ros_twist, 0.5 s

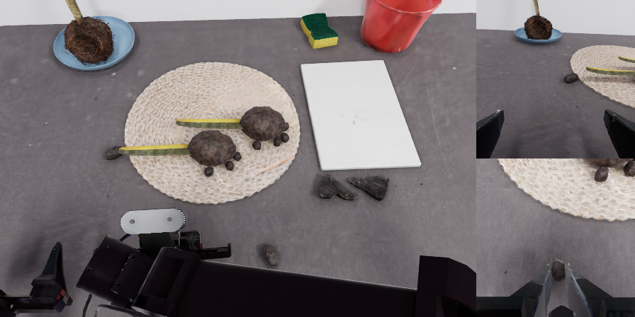R 273 93 52, 66 7 -75, 7 -100 -3, 12. L 235 294 113, 97 -5 -24, -4 -100 6, 92. Camera 75 -4 602, 53 -1 -84, -3 -100 0

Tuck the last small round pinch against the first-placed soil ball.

right_twist: {linear: {x: 0.142, y: -0.011, z: 0.014}, angular: {x: 0.12, y: -0.01, z: -0.44}}
right_gripper: {position: 0.007}
left_twist: {linear: {x: 0.000, y: 0.000, z: 0.000}, angular: {x: 0.00, y: 0.00, z: 0.00}}
left_gripper: {position: 0.092}
